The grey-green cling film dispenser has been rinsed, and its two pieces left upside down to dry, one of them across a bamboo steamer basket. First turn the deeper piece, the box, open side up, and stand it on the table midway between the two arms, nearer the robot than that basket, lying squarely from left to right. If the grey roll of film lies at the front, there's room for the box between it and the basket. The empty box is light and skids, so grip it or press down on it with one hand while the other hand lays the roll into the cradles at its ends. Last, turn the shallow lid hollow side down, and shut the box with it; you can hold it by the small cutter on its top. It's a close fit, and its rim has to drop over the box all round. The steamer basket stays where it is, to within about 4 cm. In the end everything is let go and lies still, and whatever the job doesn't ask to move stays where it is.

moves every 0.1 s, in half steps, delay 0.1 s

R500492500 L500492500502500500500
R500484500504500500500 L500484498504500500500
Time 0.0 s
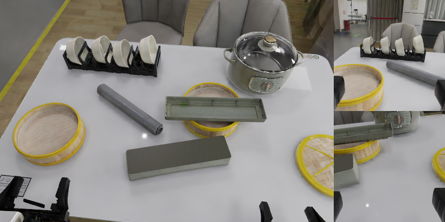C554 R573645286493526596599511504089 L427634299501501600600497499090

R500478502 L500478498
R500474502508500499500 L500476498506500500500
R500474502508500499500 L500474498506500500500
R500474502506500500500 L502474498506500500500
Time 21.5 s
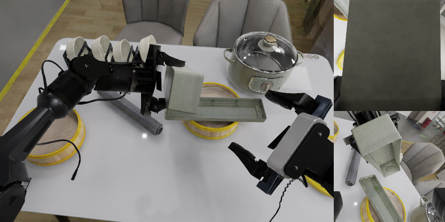C554 R535581307438537569546446571089 L508607348585545527518426565078

R487480483502492502500 L506458502501498490490
R489480487502494504500 L506464500501500490490
R493482492504498506500 L506474500499500492490
R496484496504500506500 L504480498499500492490
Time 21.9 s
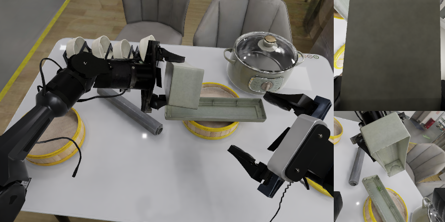C554 R535581306437538567544446572089 L508606348586544528516426566078

R498486502504502506500 L504484496499500492490
R500486506504504506500 L504488496498500494490
R500486504504502506500 L504484496500500494490
R498486500504500506500 L504476498501500492490
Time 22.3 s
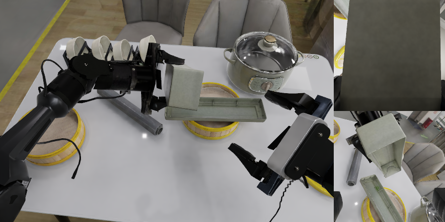C554 R535581307438537569546446570089 L508607348585545527516428567078

R496486496502500506500 L504476498502500494490
R496484496502500506500 L506474498502500494490
R496482496502500506500 L504474498501500492490
R496484496504498506500 L504474498501500492490
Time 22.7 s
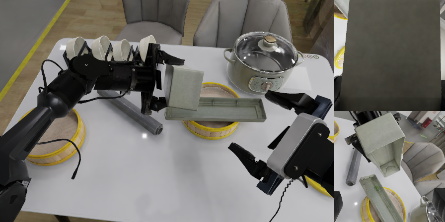C554 R535581307438537569546446570089 L508608348585545527516428567078

R496484494504498504500 L504474498504500494490
R496484494 L506474498502500494490
R496484494 L506474498501500492490
R496484496 L504474498503500492490
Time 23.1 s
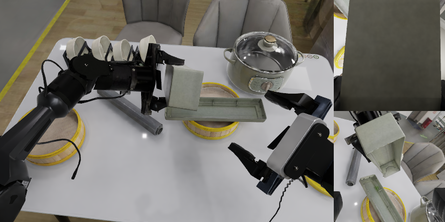C554 R535581307438537569546446570089 L508608348585545527516428568078

R496484496 L504474500504500494490
R496484494 L504472498504500494490
R496482494502498506500 L504472500503500492490
R496482494502498506500 L504472500503500492490
R494484494 L504472500504500494490
R491484493 L506472498504500494490
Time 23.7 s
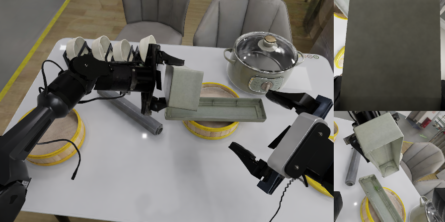C554 R536581307438537569546446570089 L508608348585545527516428568078

R493484492 L506472498503500492490
R489482493504496504500 L504470494503500492490
R487482491504494502500 L501468488503500490490
R477476486508486495500 L495458462505498486490
R467472480511478489500 L492446438507496480490
R458468475513470483500 L489436423508494475490
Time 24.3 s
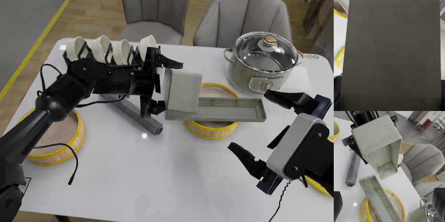C554 R534580307436537568542443571089 L506608344586543528513429569078

R454468471513466481500 L492434414508496473490
R462472474509472485500 L499444432508498477490
R462474474509472485500 L500450438507500480490
R464474474509472485500 L498454442505500480490
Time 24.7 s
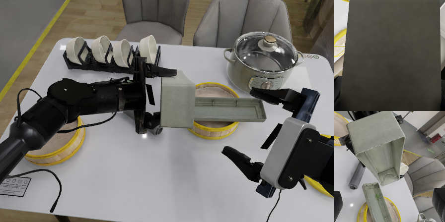C554 R528577304431541560525436573089 L504602333588534533504425566078

R466476476509474487500 L500458446505500482490
R464474474511474485500 L505464460503502486490
R464474472511474485500 L506470472503502488490
R466474474509474487500 L507474480501504490490
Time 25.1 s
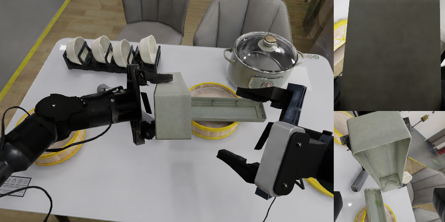C554 R522576302428545552510432572089 L502599327589529535498424565078

R477480480505482492500 L509478485501504492490
R481480479506484494500 L511480487501504492490
R480478477508484493500 L511480489502506494490
R478478477508482493500 L511480489502506494490
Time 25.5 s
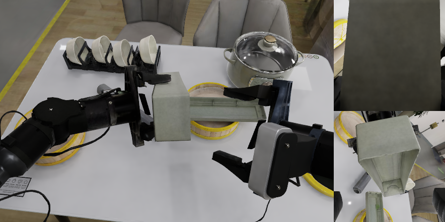C554 R519575301427549547500430572089 L502598326589528537497424565078

R478478477508482493500 L511480489502506494490
R483480479506486496500 L511480491502506494490
R485480479506488496500 L511480491502506494490
R487480481506488498500 L511480491502506494490
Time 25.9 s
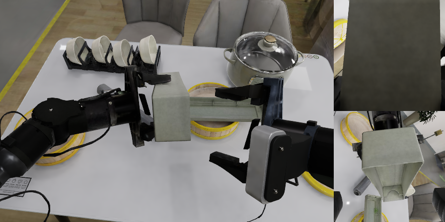C554 R517574300426551544492429570089 L502598326589528537497424565078

R491482483504490500500 L511480491502506494490
R493482484502492502500 L511480491502506494490
R493482482502494502500 L511482491502506494490
R493480482502496504500 L509486491500506496490
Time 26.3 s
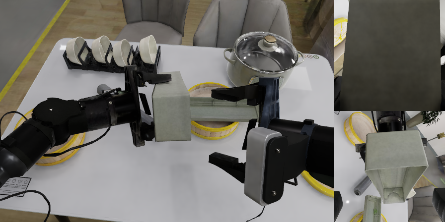C554 R516575299426552542489429569089 L503597326589526536496424565078

R495480484502496504500 L508492493
R495482486502496504500 L506496496
R497482486502496504500 L504498498
R495482484502496504500 L504498498
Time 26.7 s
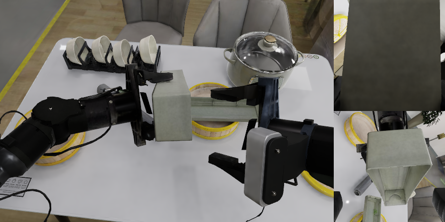C554 R516575299426552542489428569089 L503596325590525536496423564078

R495482484502496504500 L504498498
R495482484502496504500
R495482484502496504500
R495482486502496504500
R497482486502496504500
R497482486502496504500
R495482484502496504500 L500504500
R495482484502496504500 L500504502
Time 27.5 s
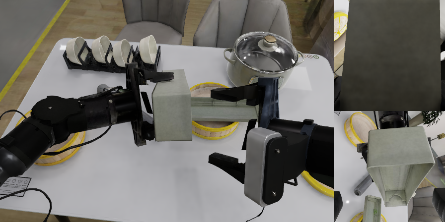C554 R516575299426552542489429569089 L504595325590525535496424564078

R495482484502496506500 L500504502
R493476484504496506500 L500504502
R491472485504496506500
R481466487506496504500
R473460492510494503500
R474464496508496501500
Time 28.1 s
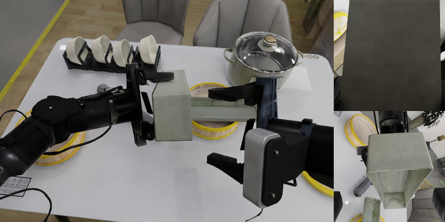C554 R514573299426552541486428568089 L504595325590525534496424565078

R478466497508498501500
R482468497506498504500
R484470497508500503500
R488470497508500503500
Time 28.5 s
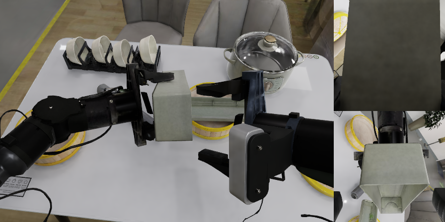C554 R510572299426554541484427567089 L504596325590525534497424565078

R492470495506500506500
R496470494506500506500
R497470492507500508500
R499470492506500506500
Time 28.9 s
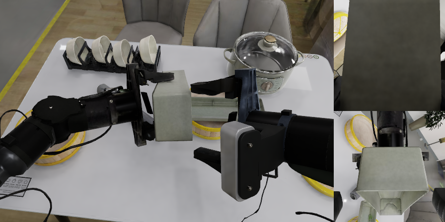C554 R509572300427554541483427567089 L504596325590525534497424565078

R501470492506500506500
R501470490506500506500
R501472490506500506500
R501474490506500506500
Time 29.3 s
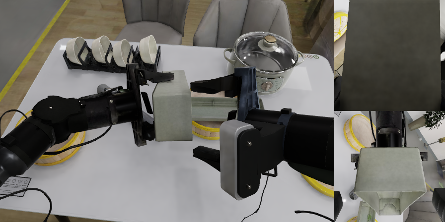C554 R509572300427554541483427566089 L504596325590525534497424565078

R501474488507498508500
R501472488507498508500
R501474488507498508500
R501474488506500506500
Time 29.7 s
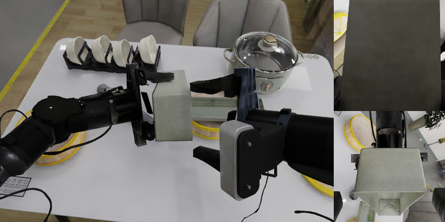C554 R509572300426554541483427566089 L504596325590525534497424565078

R501474490504500506500
R501474488505500508500
R501474490507500508500
R501472490507500508500
R501472488507500508500
R501474488507500508500
R495476490507500508500
R491480493505500508500
R488484497505500508500
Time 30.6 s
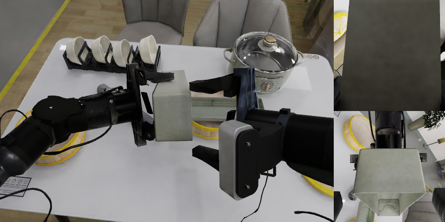C554 R508572300426553541484426566089 L504596325590525534497424565078

R486488501505502508500
R484492505505502508500
R484492507505502508500
R484492507505502508500
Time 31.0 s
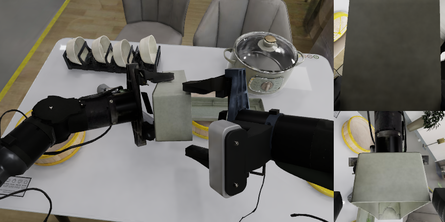C554 R505574302426553542485427566089 L504596325590525534497424565078

R486490505504502506500
R490488503504502506500
R490488501504502506500
R492488501504502506500
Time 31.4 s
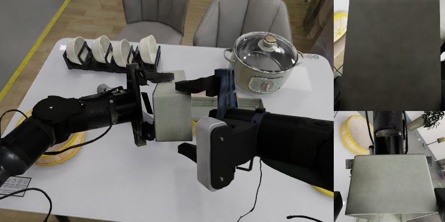C554 R503576304426553542486427566089 L504596325590525534497424564078

R492486499504500506500
R496484496504500506500
R498482494504500506500
R499480492504500506500
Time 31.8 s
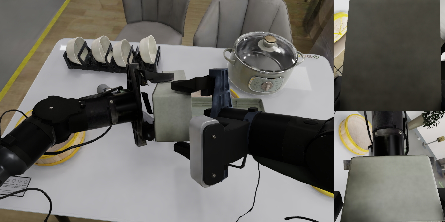C554 R502577305426553542486427567089 L504596325590526534497424564078

R499480490504500506500
R501480490504500506500
R501478490504500506500
R501478490504500506500
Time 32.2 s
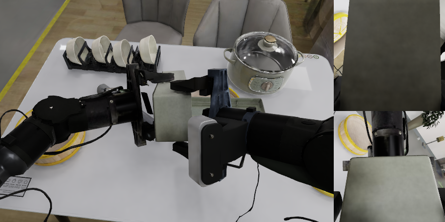C554 R501577306426552543487427567089 L504596325590526534497424564078

R501478490504500506500
R501478488504500506500
R503478490504500506500
R503478490504498504500
R503478490504498504500
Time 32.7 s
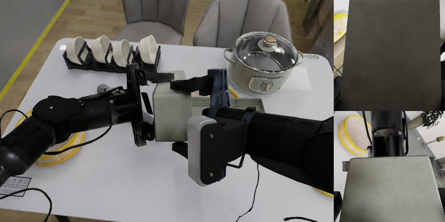C554 R501577306426552543487427567089 L504596325590526534497424564078

R503478488504498504500
R501478488504498506500
R501478488504498506500
R501478488504498504500
R501478486504498504500
R503478488504498506500
R503478488504500506500
R503478488504498506500
R503478488504498506500
R503478488504500506500
R501478486504498506500
R503478486504498506500
R503478488504500504500
R503478488504500504500
R503478488504500506500
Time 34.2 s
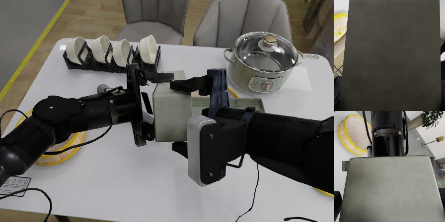C554 R501577306426552543487427567089 L504596325590526534497424565078

R503478488504498506500
R503478488504498506500
R503476486504498504500
R503476486502498506500
R503474484502498506500
R503470482504498506500
R503470482504498506500
R503470482504498504500
R503470482
R503470482504498506500
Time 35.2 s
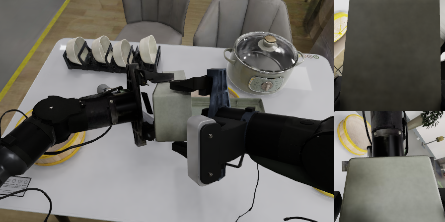C554 R501577306426552543487427567089 L504596325590525534497424565078

R505470484504498506500
R505470484504498506500
R505470484504498506500
R503472482504498506500
R503470482504498506500
R505470482504498506500
R505470484504498506500
R505470484504498506500
R505472484504498506500
R503472482504498506500
R503470482504498506500
R505470482504498506500
R505470482504498506500
R505468482504498506500
R507466480504498506500
R507464480504498506500
R507464480504498506500
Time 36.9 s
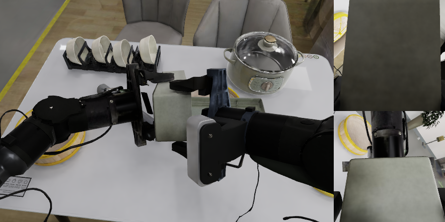C554 R501577306426553542486427567089 L504596325590525534497424565078

R507464480504500506500
R507464482506500506500
R507466483506500506500
R507466483506498506500
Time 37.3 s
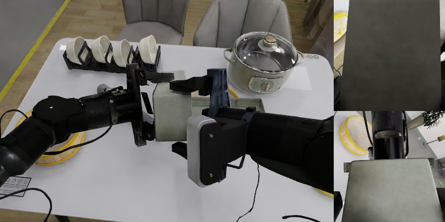C554 R501576305426553542487427567089 L504596325590525534497424565078

R507466483506498506500
R507466483506498506500
R505466482506498506500
R505466484506498506500
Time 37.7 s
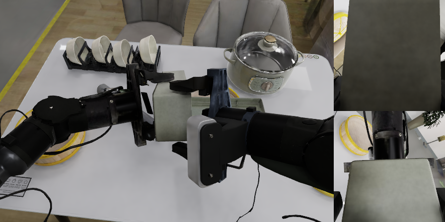C554 R501576305426553542486428568089 L504596325590525534497424565078

R507466483506498506500
R507466485506500506500
R505468484506500506500
R505468484506500506500
R507468485506500506500
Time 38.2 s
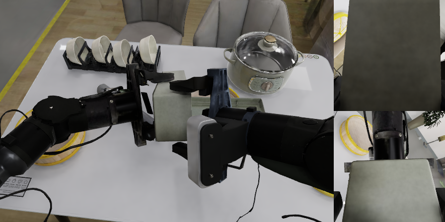C554 R501576305427553542486428568089 L504596325590525534497424565078

R507468485507498508500
R507468485507498508500
R505468484507498508500
R507468485506500506500
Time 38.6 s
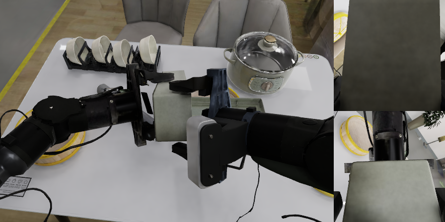C554 R501576305426553542486427567089 L504596325590525534497424565078

R507468485506500506500
R507468485506500506500
R507468485506500506460
R507468487506500506460
R507472485504498506460
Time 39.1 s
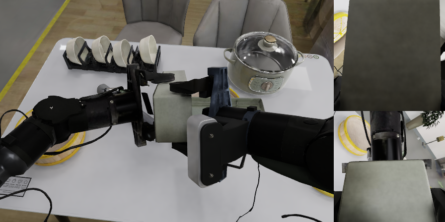C554 R501576305426553543487427567081 L504596325590526534498423564078

R507472483504498506460
R507472483504498506460
R507472483504498506490
R505474484504498506490
R505474484504498506490
R505472484504498506490
R507472483504498506490
R507472483504498506490
R505472484504498506490
R505472484504498506490
R507472483504498506490
R507472483504498506490
R505472484504498506490
R505474484504498506490
R507472483504498506490
R507472483504498506490 L500500500500500500514
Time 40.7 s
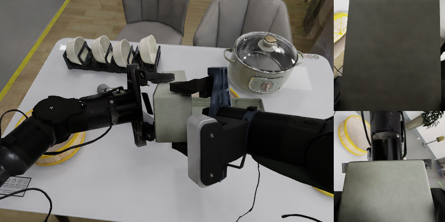C554 R501576305426552543487427567081 L504596325590526534498423564078

R505472484504498506490 L500500500500500500512
R505472484504498506490 L500500500500500500510
R505470486506500506490
R505470486507500508490 L500502498506502504500
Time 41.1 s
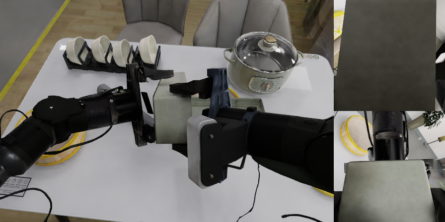C554 R501576305426553542486428567080 L504596325590525534495425567089

R507468485507500508490 L500502498506502504500
R507468487506500506490 L500502498506502502500
R507470487506500506490 L496500496506502502500
R507468485506500506490 L492500495506502504500
R507470485506500506490 L471496486
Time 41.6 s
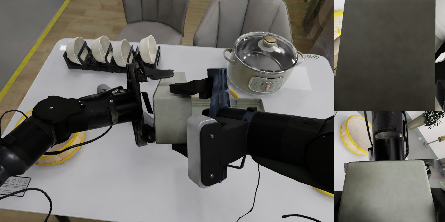C554 R501576305426553542486428568080 L504595325591525534495425566089

R507470485506500506490 L452492477
R507470485506498506490 L436492474
R507472485506498506490 L432496473502502504500
R507474485504500506490 L440518498497500512500
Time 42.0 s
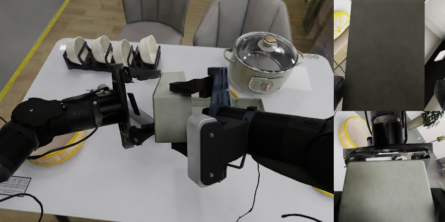C554 R501576305426553542487428568080 L494592322591524535495424564089

R507474485503502508490 L449544521491498519500
R509468489499506514490 L467568542488498527500
R509466491493508518490 L476578558488498531500
R512466493491510521490 L480582567488498531500
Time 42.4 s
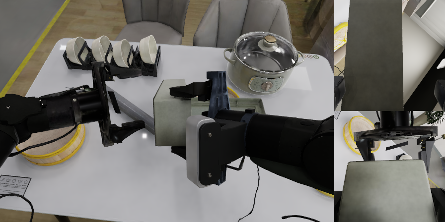C554 R501578305427555540489432572080 L487597327586533537500426567089

R509462491495508518490 L487566549490500523500
R509464491493510518490 L483562549492498523500
R511466491489512521490 L480562555494498526500
R512468493486514523490 L474568566494496532500
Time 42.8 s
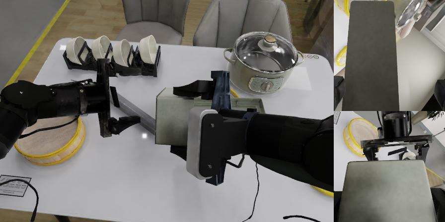C554 R502578306426554540497438578080 L484605335581545537507429570089

R512468493491510521490 L479558550496498526500
R512466493491510521490 L475556552496498526500
R512468493490512523490 L470556558498498528500
R512468493486514525490 L465560569500496534500
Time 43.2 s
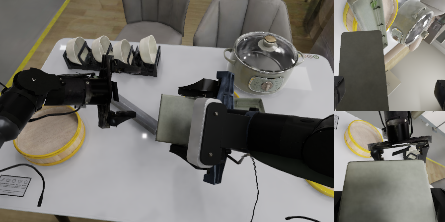C554 R503580307425553540507447584080 L481612344574556537515432572089

R509466491491512521490 L471552550500496528500
R509462491491512521490 L467550550502496528500
R510464493490514523490 L460548559504496532500
R512466495488516525490 L453550571506494536500
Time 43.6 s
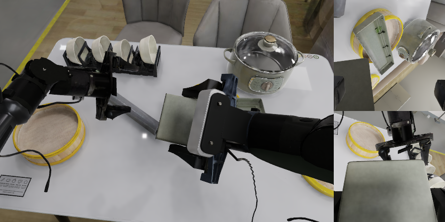C554 R504582308425553539516457589080 L477619353566565538522435573089

R510464493493512520490 L461540551504496530500
R510464495493512522490 L459540551504496532470
R512464497490514525490 L456542555506496536470
R512466499488516525490 L450544562509496538483
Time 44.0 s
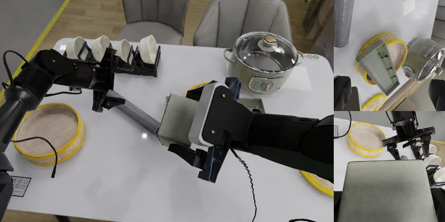C554 R506584310425553539525469592080 L471625362555574540530438573062

R512466499484518527490 L446554562507496542500
R512468499482520527490 L446558560507498546500
R510468499484518527490 L449552552507498542500
R510472499484518527490 L456560537503502542500
